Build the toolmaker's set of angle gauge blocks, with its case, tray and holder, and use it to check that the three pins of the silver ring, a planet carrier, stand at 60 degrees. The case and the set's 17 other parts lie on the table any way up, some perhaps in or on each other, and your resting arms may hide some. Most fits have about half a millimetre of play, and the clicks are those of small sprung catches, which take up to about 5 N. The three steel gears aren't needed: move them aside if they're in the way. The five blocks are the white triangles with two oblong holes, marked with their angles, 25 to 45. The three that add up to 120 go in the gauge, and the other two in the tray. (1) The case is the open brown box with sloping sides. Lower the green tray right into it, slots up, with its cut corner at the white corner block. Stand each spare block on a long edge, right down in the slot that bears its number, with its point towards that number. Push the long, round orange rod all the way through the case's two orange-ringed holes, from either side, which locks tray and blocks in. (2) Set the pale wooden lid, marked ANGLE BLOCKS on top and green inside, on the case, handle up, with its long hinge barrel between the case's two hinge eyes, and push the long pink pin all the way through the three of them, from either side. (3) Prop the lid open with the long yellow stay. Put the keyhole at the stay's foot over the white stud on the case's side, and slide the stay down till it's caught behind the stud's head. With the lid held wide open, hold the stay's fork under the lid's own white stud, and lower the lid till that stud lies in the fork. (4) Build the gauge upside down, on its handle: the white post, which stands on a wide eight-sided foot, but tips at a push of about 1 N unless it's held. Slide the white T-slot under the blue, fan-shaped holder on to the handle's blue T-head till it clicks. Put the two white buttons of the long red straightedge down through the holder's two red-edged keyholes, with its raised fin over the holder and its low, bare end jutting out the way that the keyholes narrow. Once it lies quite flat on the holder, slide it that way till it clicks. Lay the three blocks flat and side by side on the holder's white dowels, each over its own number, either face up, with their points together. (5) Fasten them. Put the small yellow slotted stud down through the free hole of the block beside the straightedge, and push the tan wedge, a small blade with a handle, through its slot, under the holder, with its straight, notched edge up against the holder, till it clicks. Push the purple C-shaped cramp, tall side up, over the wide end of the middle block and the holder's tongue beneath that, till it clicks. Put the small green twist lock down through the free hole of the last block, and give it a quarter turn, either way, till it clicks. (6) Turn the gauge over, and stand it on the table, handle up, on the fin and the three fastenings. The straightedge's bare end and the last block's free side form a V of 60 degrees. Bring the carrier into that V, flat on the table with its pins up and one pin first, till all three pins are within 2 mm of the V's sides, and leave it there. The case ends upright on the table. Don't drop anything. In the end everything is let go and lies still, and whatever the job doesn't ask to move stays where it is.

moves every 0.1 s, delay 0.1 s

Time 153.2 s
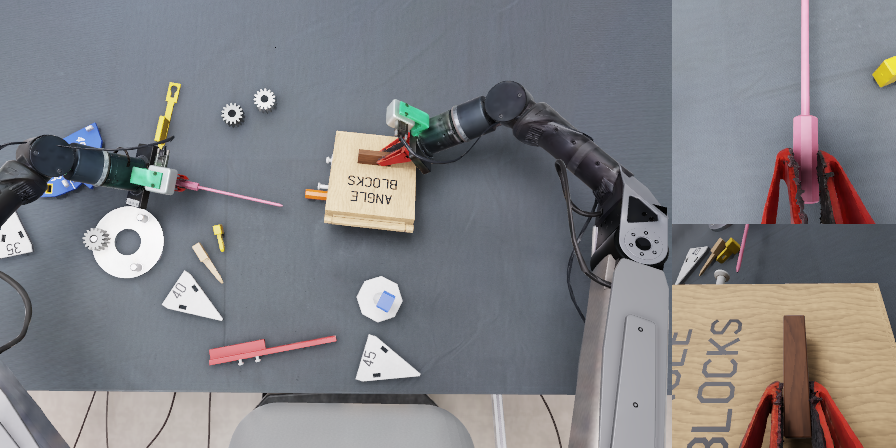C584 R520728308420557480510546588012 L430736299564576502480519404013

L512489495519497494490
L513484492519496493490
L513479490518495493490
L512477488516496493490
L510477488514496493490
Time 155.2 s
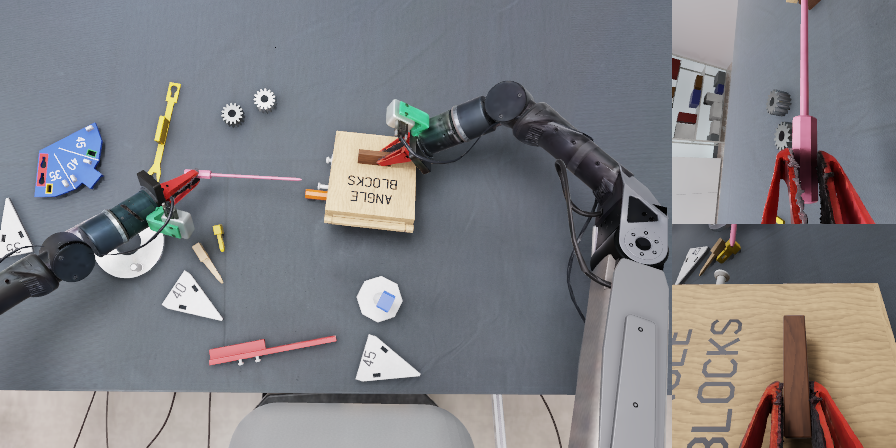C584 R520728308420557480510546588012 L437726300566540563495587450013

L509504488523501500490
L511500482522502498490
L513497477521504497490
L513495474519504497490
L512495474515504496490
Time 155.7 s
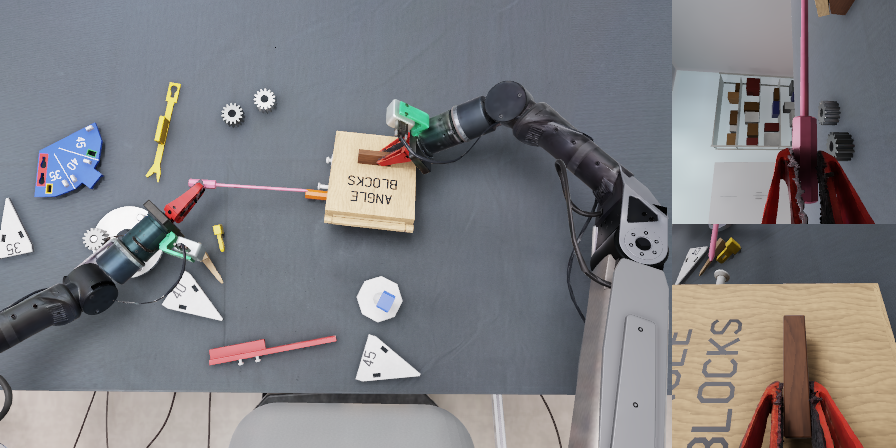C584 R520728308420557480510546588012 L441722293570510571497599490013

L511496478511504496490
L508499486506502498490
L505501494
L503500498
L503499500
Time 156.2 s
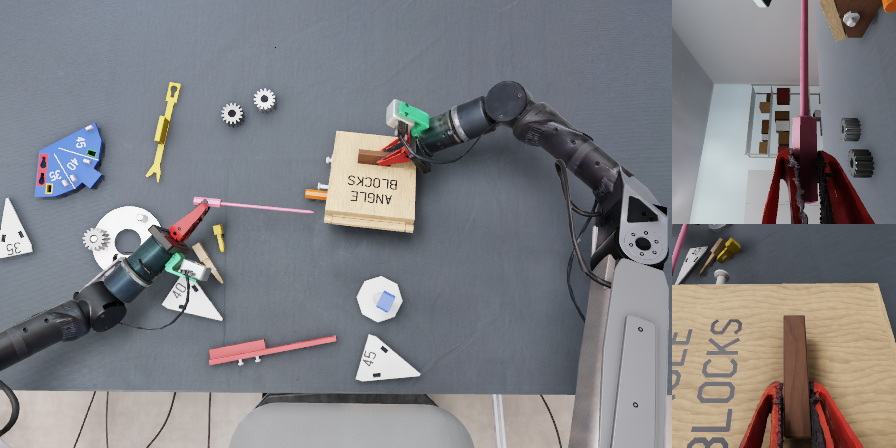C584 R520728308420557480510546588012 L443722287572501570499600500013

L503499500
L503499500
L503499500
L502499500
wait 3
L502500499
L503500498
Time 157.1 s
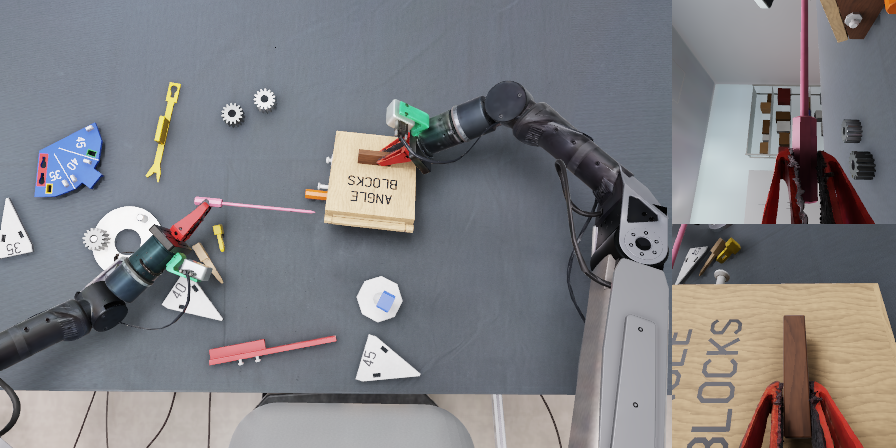C584 R520728308420557480510546588012 L443721287572500569499600500013

L504500497
L503500497499501499490
L503500498
L502500498
L503501498
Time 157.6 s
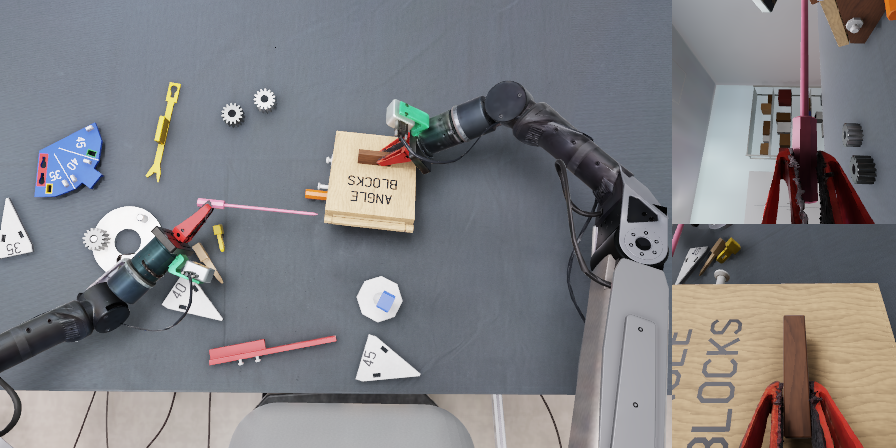C584 R520728308420557480510546588012 L445721286572500569500600500013

L503501498
L503501497
L502501497
L502502498
L502502498
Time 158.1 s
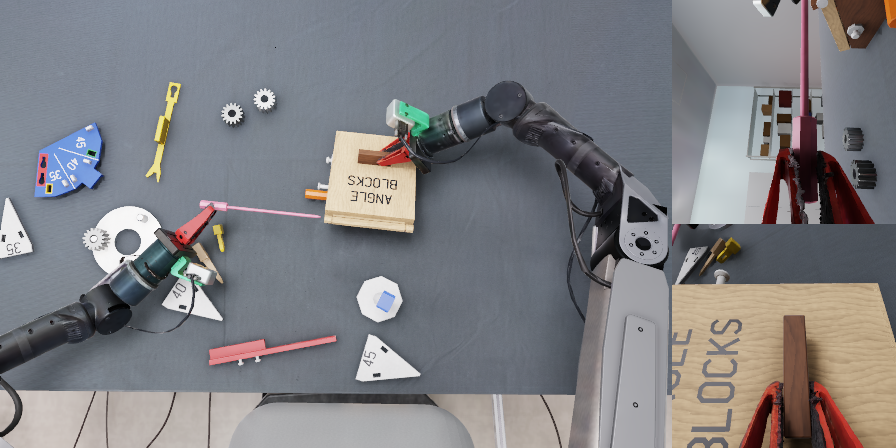C584 R520728308420557480510546588012 L446721285572499569501600500013

L503502498
L503502497499501500490
L502501497
L501501498
hold
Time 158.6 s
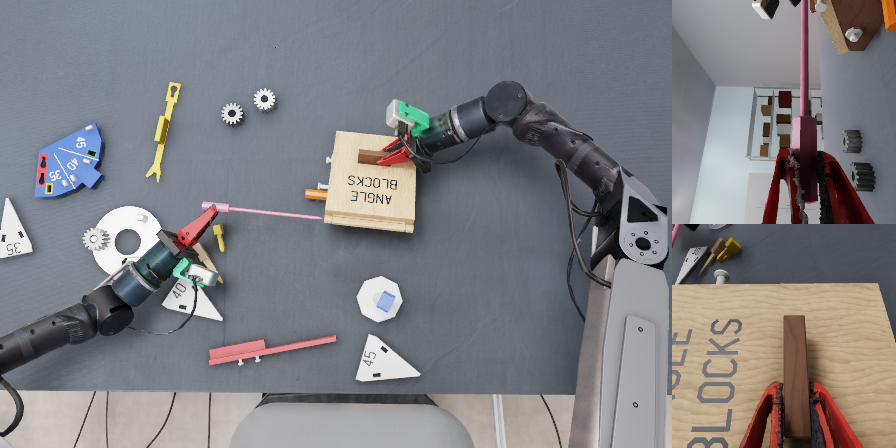C584 R520728308420557480510546588012 L447721284573499569501600500013

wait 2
L499502500
L499502501
L498502501
L499502501
L499501501
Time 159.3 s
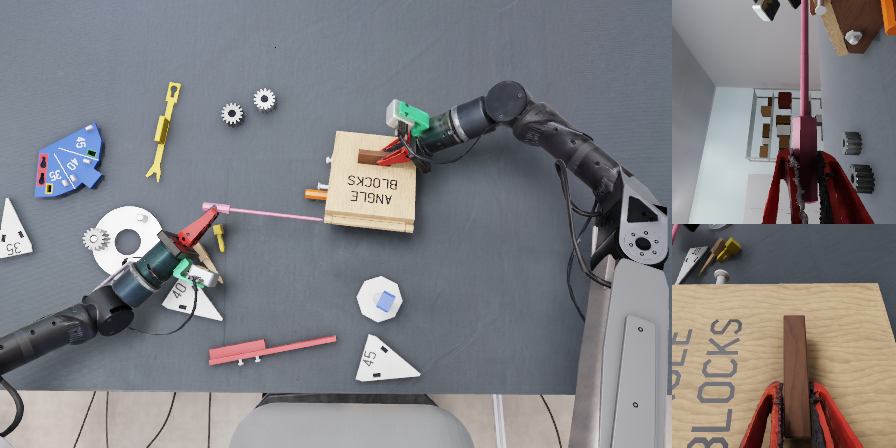C584 R520728308420557480510546588012 L447721284573500568501600500013

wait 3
L502501500
L503500500
L504500499
L504500499
L505499499
L505499499
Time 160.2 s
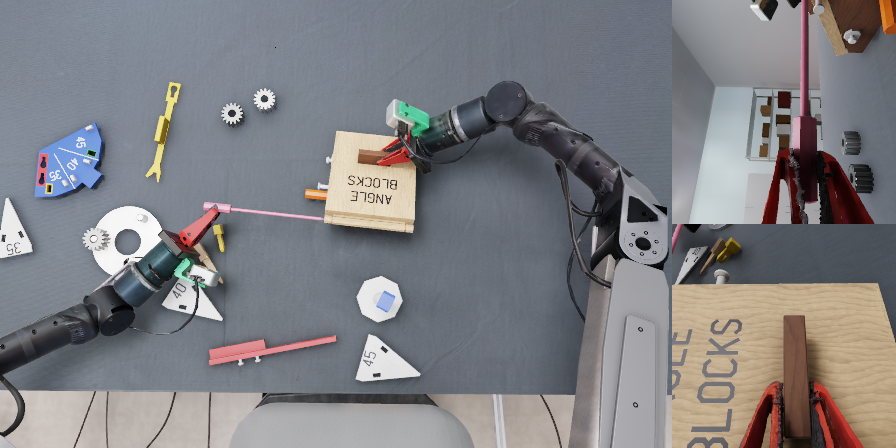C584 R520728308420557480510546588012 L448722284573500568500600500013

L504499499
L504500499
L504500499
L504500499
L504499499
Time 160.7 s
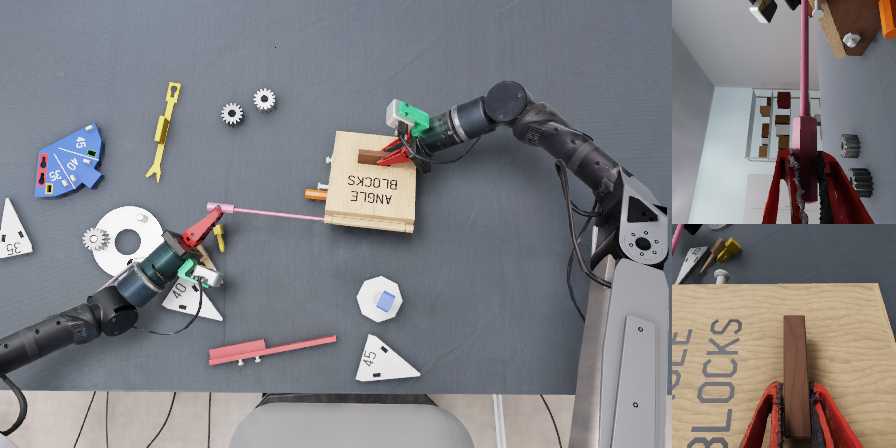C584 R520728308420557480510546588012 L449722284573500568500600500013

L504499499
L504499499
L504500499
L504500498
L504500498
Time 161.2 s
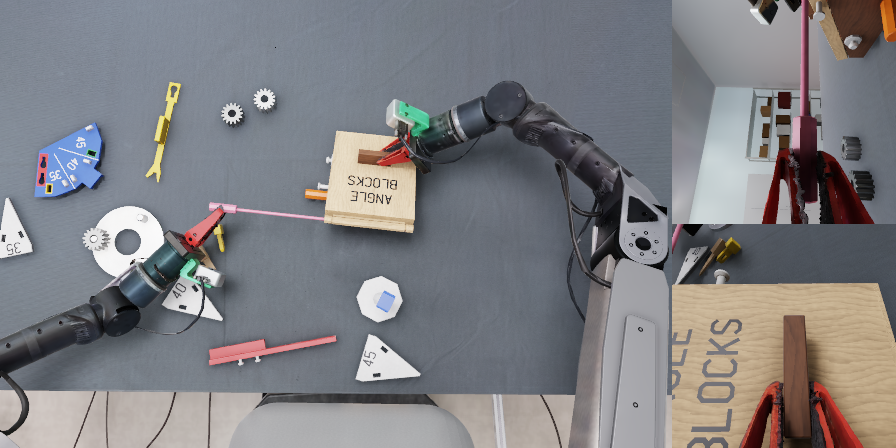C584 R520728308420557480510546588012 L450722284573500569501600500013

L504499499
L504499499
L505499499
L504499499
L503500499
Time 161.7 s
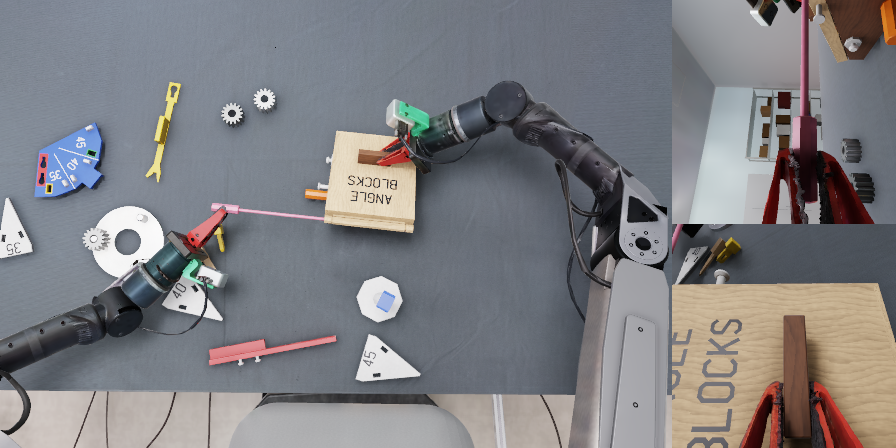C584 R520728308420557480510546588012 L451722284573500569501600500013

L502500499
L502500499
L502500499
L502500499
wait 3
L503500499
L506500499
L508500499
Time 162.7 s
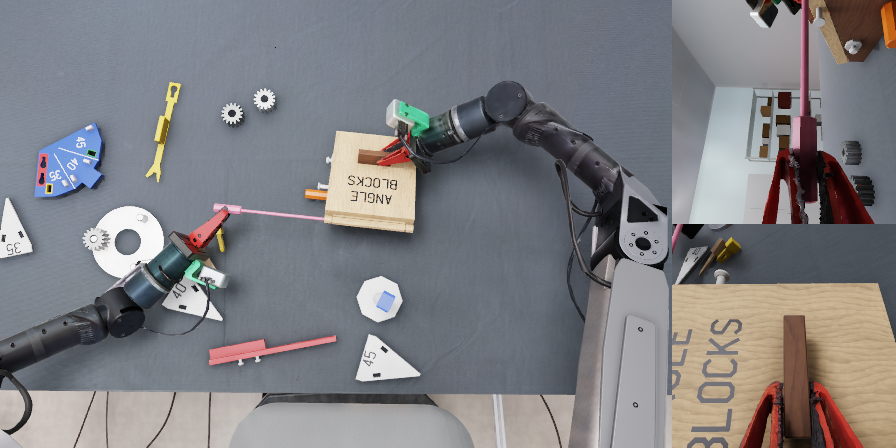C584 R520728308420557480510546588012 L452722283573500569501600500013

L508500499
L508500500
L507500500
R500500500500500500514 L507500500
R500500500500500500513 L507500500
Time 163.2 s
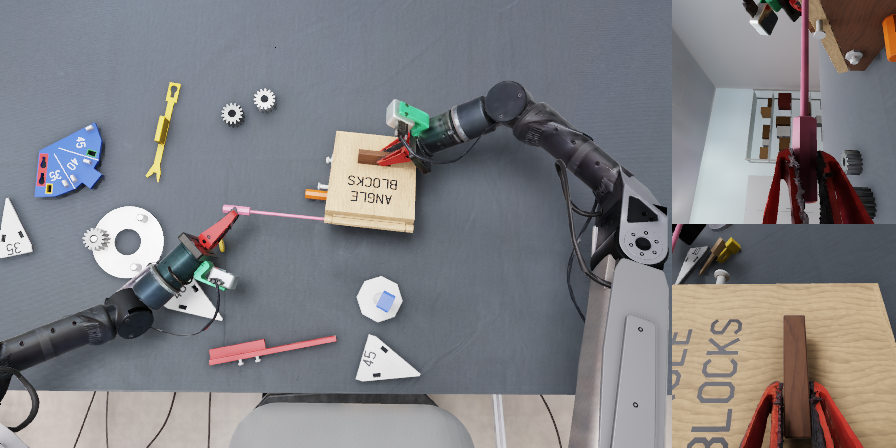C584 R520729308421557480510546588013 L456722283573500568501600500012

R500500500500500500509 L506500500
L505501500
L505500500
L505500500
L505500499
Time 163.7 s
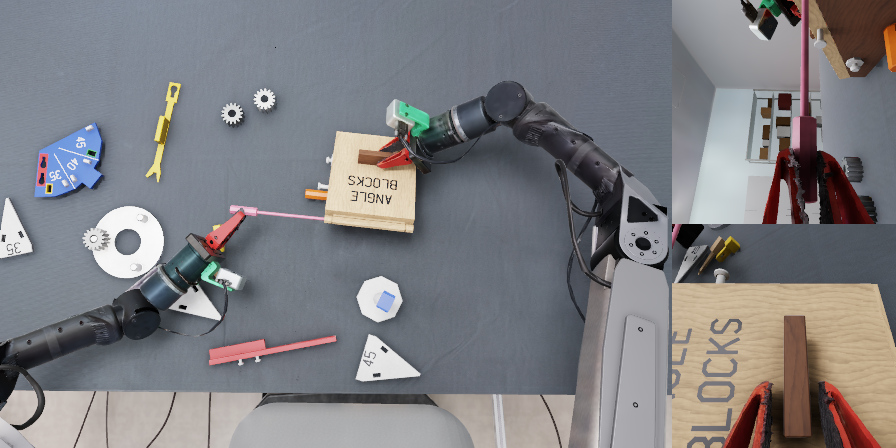C584 R520729308421557480510545588023 L459722283573500568501600500012

L505500499
L505500500
L505500500
L506500500
L508500499
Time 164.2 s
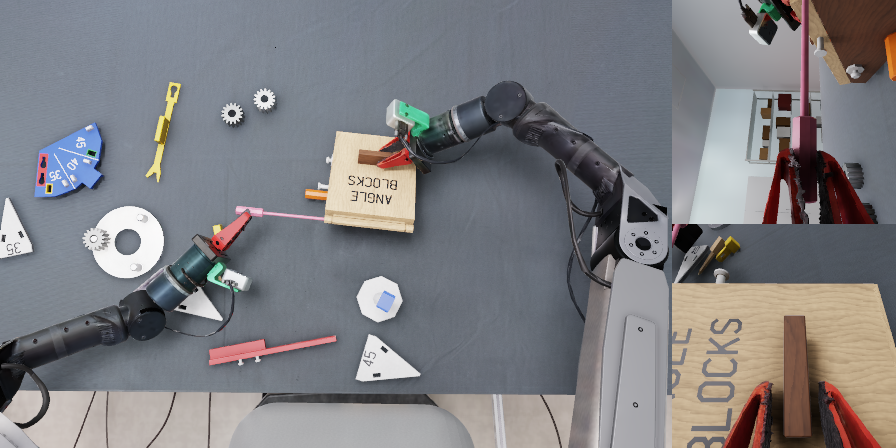C584 R520729308421557480510545588023 L462722282573500569501600500012

L509500499
L509501499
L509501499
L510500499
L511500499
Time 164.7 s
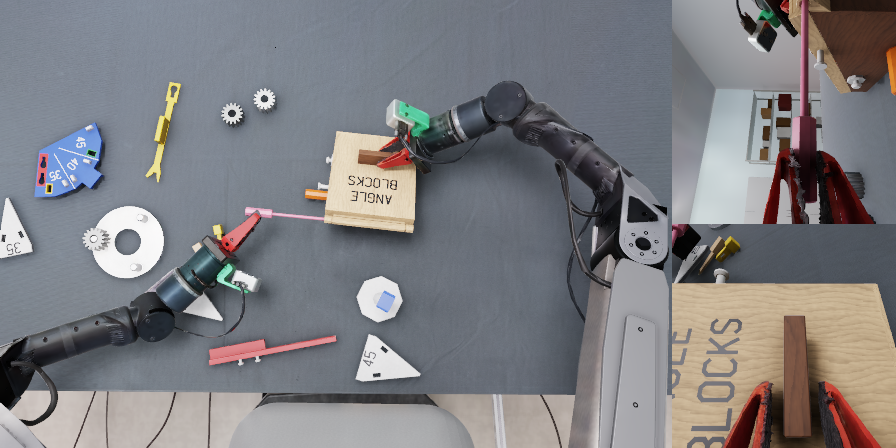C584 R520729308421557480510545588023 L466722282573500569500600500012

L512500499
L512500499
L511500499
L511500499
L511500499
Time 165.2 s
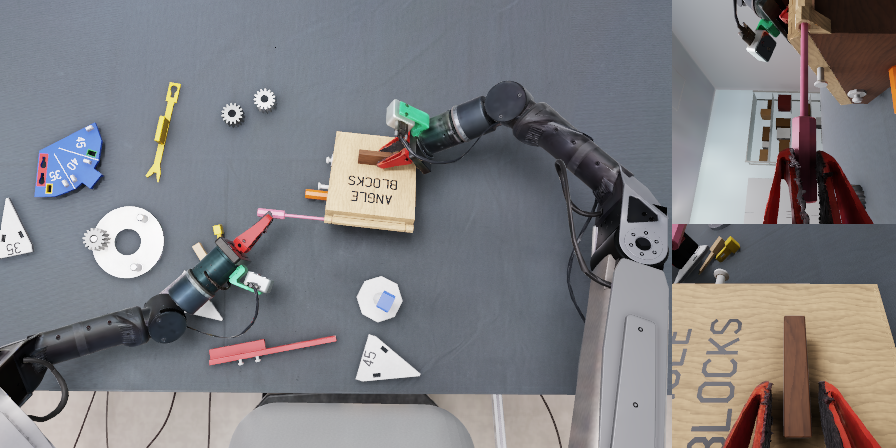C584 R520729308421557480510545588023 L471722281573500569500600500012

L511500499
L511500499
L511500499
L511500498
L511500498
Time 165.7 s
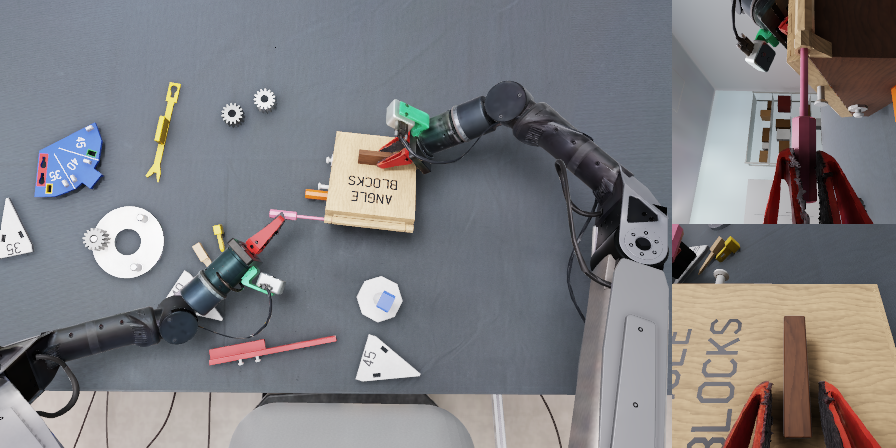C584 R520729308421557480510545588023 L476722281573500569500600500012

L511500498
L509500499
L508500499
L507500499
L507500499
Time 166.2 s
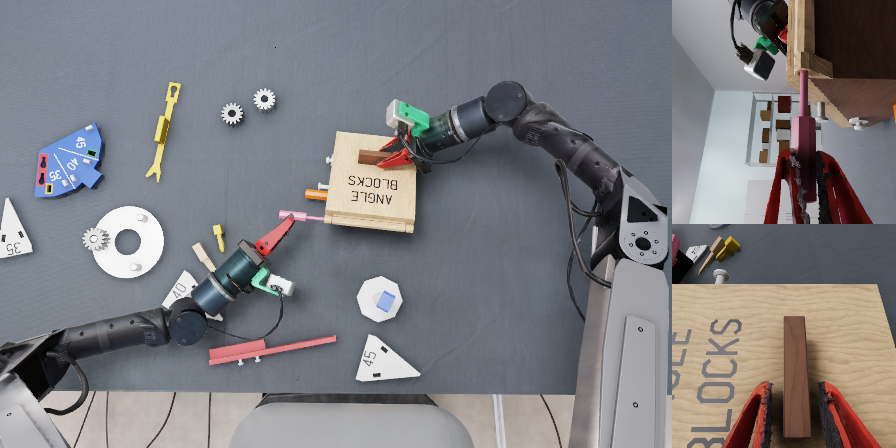C584 R520729308421557480510545588023 L480722280573500569500600500012

L505500499
L505500499
L505500499
L506500499
L506500499
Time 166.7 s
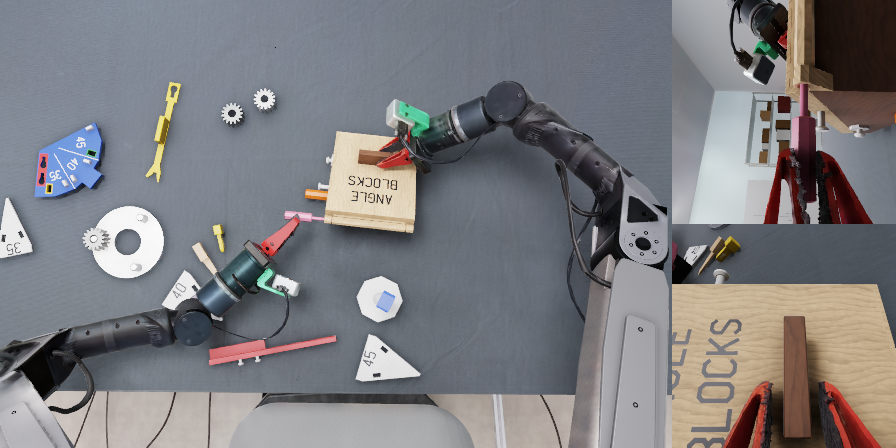C584 R520729308421557480510545588023 L482722280573500569500600500012

L504500499
L504500499
L504500499
L504500499
L504500499
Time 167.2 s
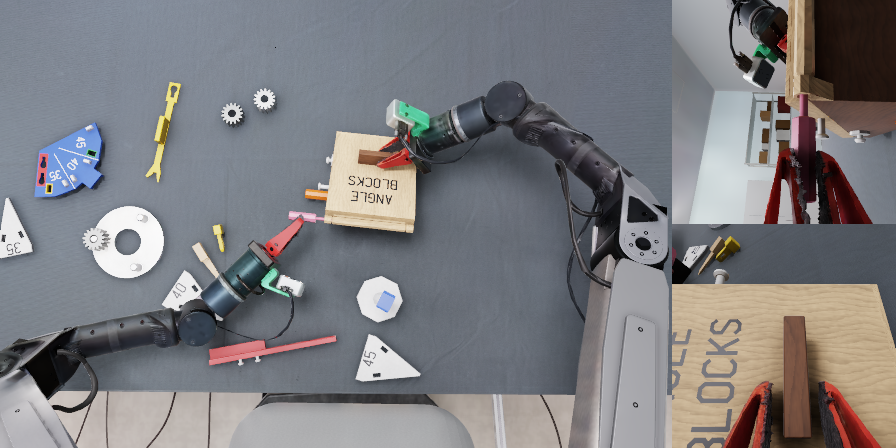C584 R520729308421557480510545588023 L484722280572500569500600500011

L504500499
L504500499
L504500499
L504500499
L504500499
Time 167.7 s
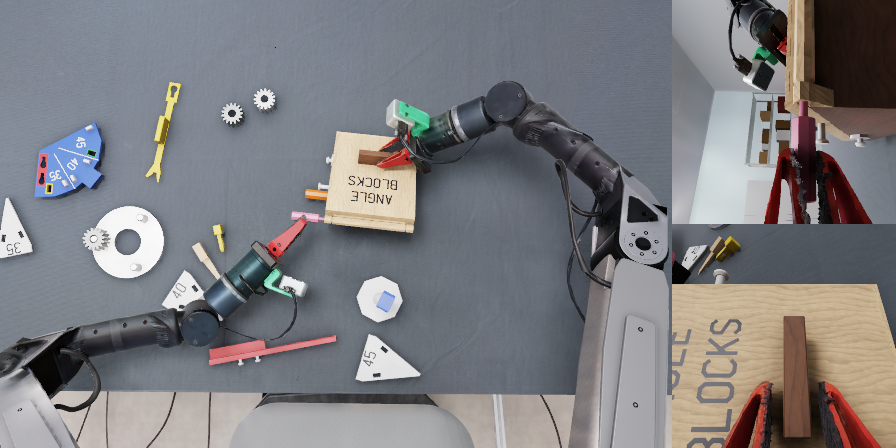C584 R520729308421557480510545588023 L485722280572500569500600500011

L504500499
L504500499
L504500499
L503500499
L503500499
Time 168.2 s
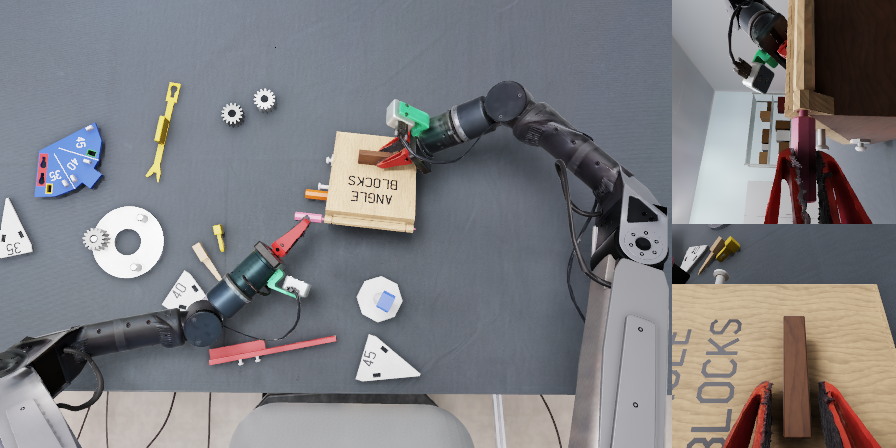C584 R520729308421557480510545588023 L486722280572500569501600500011

L502500499
L502500499
L502500499
hold
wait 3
L499500501500500500495
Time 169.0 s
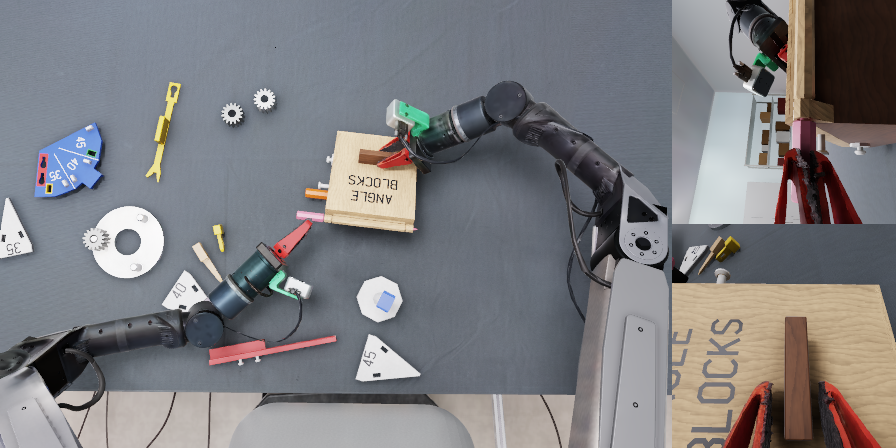C584 R520729308421557480510545588023 L487722279573500568501600499000

L497500502
L497501502
L498501502500499500528
L499500501500500500528
L499500501500500500519
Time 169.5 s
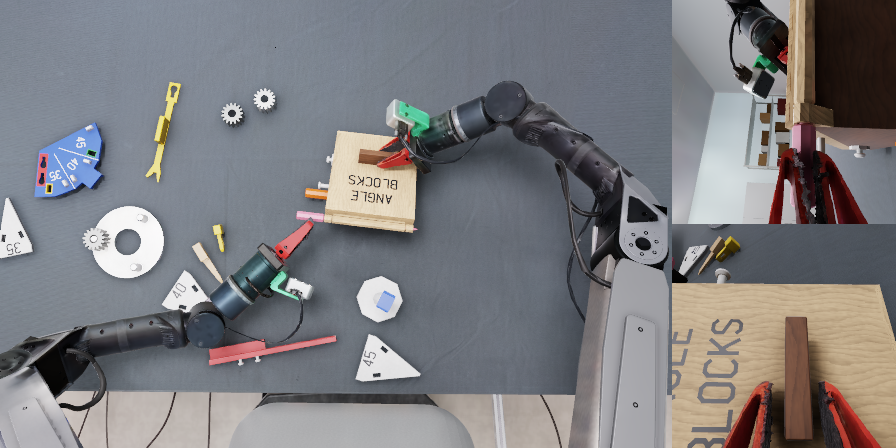C584 R520729308421557480510545588023 L487722279573500568501600499025

hold
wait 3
L500500502
L500500504
L500500504501500501500
L501500504
